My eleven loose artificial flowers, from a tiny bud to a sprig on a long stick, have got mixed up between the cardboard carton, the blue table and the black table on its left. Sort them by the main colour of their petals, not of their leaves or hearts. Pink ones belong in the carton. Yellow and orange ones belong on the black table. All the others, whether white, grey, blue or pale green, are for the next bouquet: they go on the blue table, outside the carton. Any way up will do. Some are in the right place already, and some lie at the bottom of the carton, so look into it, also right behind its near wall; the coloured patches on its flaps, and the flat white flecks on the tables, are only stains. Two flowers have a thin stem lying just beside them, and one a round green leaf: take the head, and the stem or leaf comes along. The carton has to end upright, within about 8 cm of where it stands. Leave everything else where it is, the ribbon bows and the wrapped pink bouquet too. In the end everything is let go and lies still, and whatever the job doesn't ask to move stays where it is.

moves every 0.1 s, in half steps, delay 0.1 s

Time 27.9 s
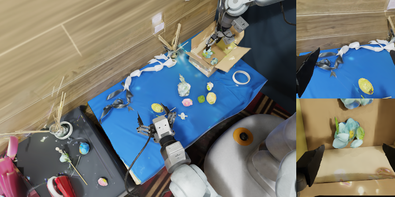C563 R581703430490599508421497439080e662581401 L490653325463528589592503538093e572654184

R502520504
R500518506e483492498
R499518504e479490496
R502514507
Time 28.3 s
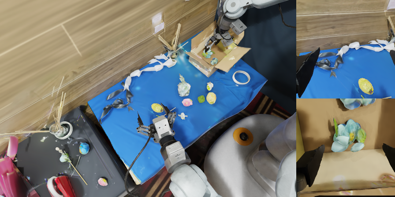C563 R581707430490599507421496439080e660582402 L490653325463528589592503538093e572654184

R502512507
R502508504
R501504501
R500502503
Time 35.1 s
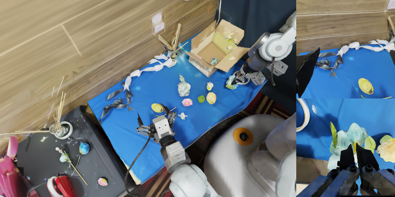C563 R596703365488599505440497420006e656561393 L490653325463528589592503538093e572654184

R501542499
R500534500
R497534500
R501538499
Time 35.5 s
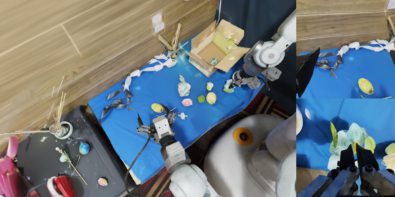C563 R596711365488599505440497420006e651567395 L490653325463528589592503538093e572654184

R499530499
R497524500
R497514500
R500512500
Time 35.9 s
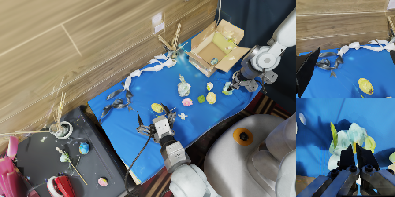C563 R596716365488599505440497420006e648571396 L490653325463528589592503538093e572654184

R497514500
R499518499
R497518500
R499514499
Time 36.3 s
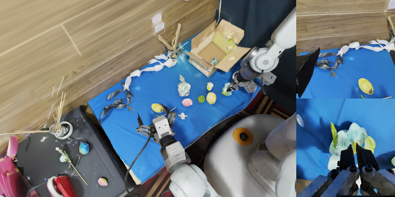C563 R596718365488599505440497420006e647573397 L490653325463528589592503538093e572654184

R499508499500500500528
R497504500500500500528
R497502500500498500523
R497502500500498500508
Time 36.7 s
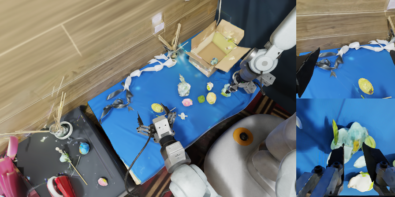C563 R596719365488599505440497420031e646574397 L490653325463528589592503538093e572654184

hold
hold
hold
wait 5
R504470498500500500537
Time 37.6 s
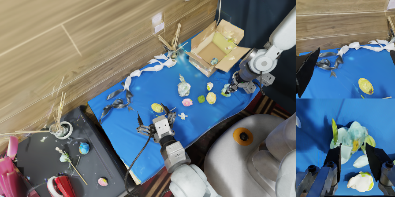C563 R596719365488599505440497420032e647572397 L490653325463528589592503538093e572654184

R507442496500502500537
R503412503499504501518
R502400507497506500500
R495396523497512500495
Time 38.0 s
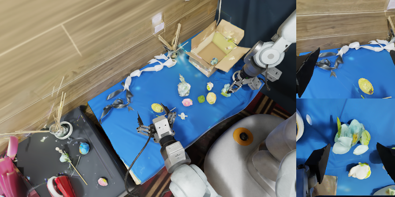C563 R598705365490599503438496422062e655564394 L490653325463528589592503538093e572654184

R491398530494514500500
R486404544494520500500
R482406557496524499500
R479436566493528496500
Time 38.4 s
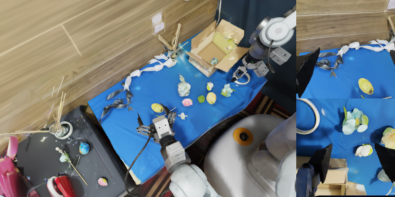C563 R597687371493600499428494431060e666554390 L490653325463528589592503538093e572654184

R477464574493530496500
R480488577493532493500
R483498574491534492500
R485506574491534492500e476524516
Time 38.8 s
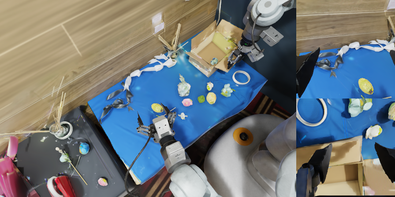C563 R593682385497600493414494449060e667554389 L490653325463528589592503538093e572654184

R485510577493532490500e474528519
R484514573493532490500
R481516573495532490500
R485518574494532489500
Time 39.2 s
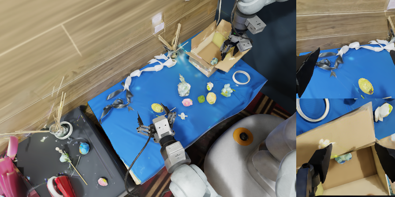C563 R590685398502599487405498470060e660559392 L490653325463528589592503538093e572654184

R487520573494532489500
R487522575495532487500
R487524573495532487500
R487536570495532487500e455564518
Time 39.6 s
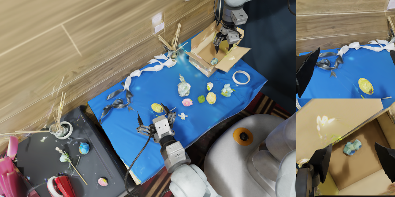C563 R587689411507598481401506491060e650567395 L490653325463528589592503538093e572654184

R491544565497530486500e454572517
R493532540498520493500
R495536526500512497500
R499544516498512496500
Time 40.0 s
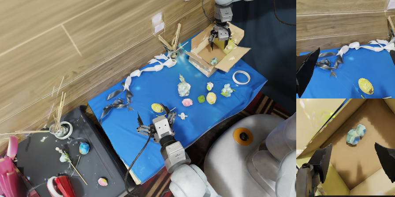C563 R586696421510597478401512506060e643578397 L490653325463528589592503538093e572654184

R503552508497510494500
R503540508498508496500
R503520508500506497500
R503516503
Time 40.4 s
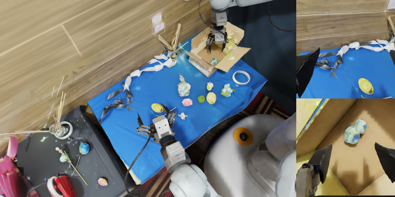C563 R587705422512596476402515511060e640584398 L490653325463528589592503538093e572654184

R503518497
R504520496
R504518496
R503516494
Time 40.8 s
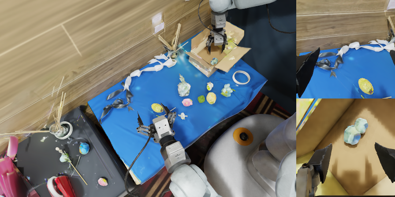C563 R587708422512596476402515512060e639586398 L490653325463528589592503538093e572654184

R503516494
R504514496
R504512496
R503506497
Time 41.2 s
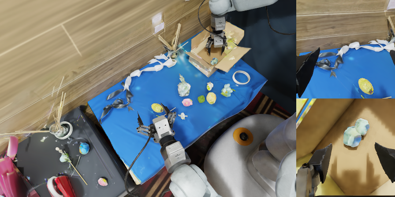C563 R588711421512596476402515512060e639587398 L490653325463528589592503538093e572654184

R501502496
hold
hold
hold
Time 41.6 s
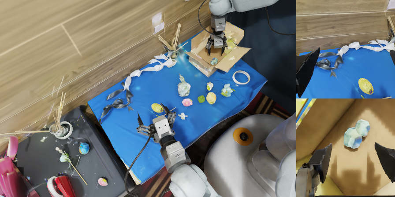C563 R588711421512596476402515512060e639587398 L490653325463528589592503538093e572654184

hold
R500504500503510497488
R500510500504522496488
R501518496503526494491
R505528494503526494500
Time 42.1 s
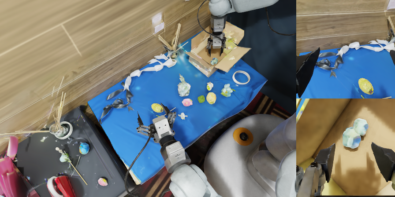C563 R587713421511597477405517524049e639588398 L490653325463528589592503538093e572654184

R507532493501516496500
R505534491501508499500
R503522494501504499460
R501508496499500499460
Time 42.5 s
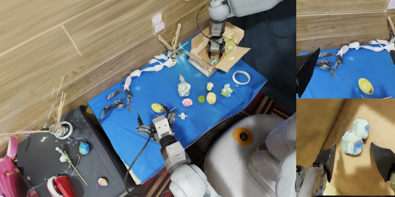C563 R589719420511597477407518533039e638590399 L490653325463528589592503538093e572654184

R500500497500500500462
R500500500500500500481
R499500499500500500485
R500500500500500500485
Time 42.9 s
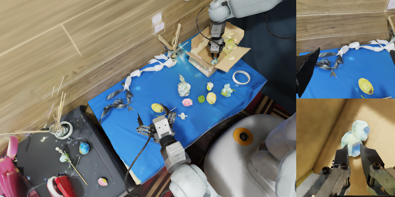C563 R588719420512597477407519532016e638591399 L490653325463528589592503538093e572654184

R500500500500500500485
R496478504
R493458510
R486432517501500501487
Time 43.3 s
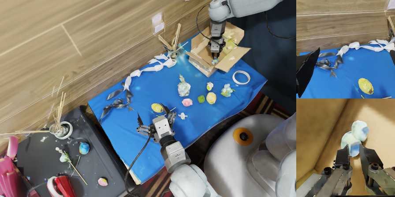C563 R588715420512597477407520532014e638589398 L490653325463528589592503538093e572654184

R485420522500500503487
R484416523500500503487
R482416525
R484430520
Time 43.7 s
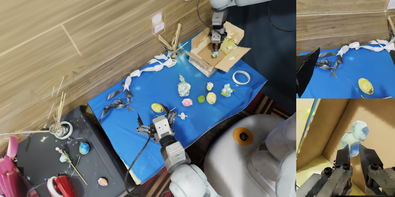C563 R586700423512596476407519532014e639583398 L490653325463528589592503538093e572654184

R486444517
R493472507
R496488504
hold
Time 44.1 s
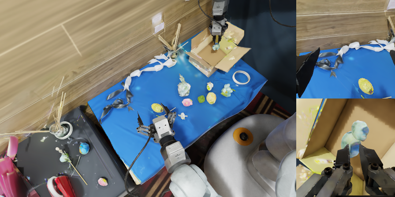C563 R585693426511597477407518532014e640579397 L490653325463528589592503538093e572654184

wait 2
R491488472
R483480445
R478474430
R479476428
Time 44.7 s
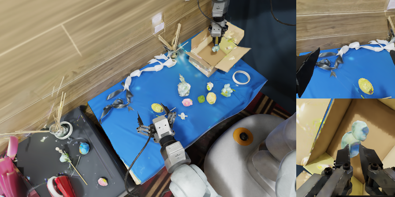C563 R582690418511597477407518533013e640575395 L490653325463528589592503538093e572654184

R482478434
R482478434e491462480
R482478431e489462479
R485480437
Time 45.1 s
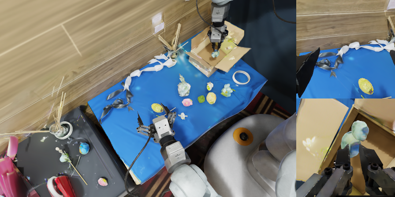C563 R578685405511597477407518533013e640568393 L490653325463528589592503538093e572654184

R484482435
R479482431
R482484434
R482498434
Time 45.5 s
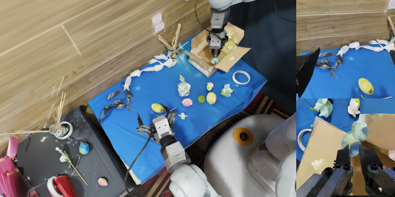C563 R574682392511597477407518533013e638563390 L490653325463528589592503538093e572654184

R482512431
R484518433e487512502
R487522435e489520506
R484528433
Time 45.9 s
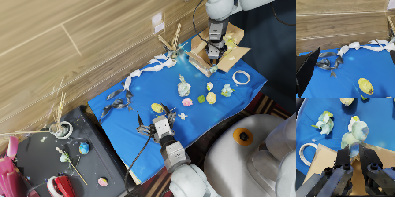C563 R570685380511597477407518533013e635563388 L490653325463528589592503538093e572654184

R485530437
R485530437
R484532435e480538509
R487532438e485546513
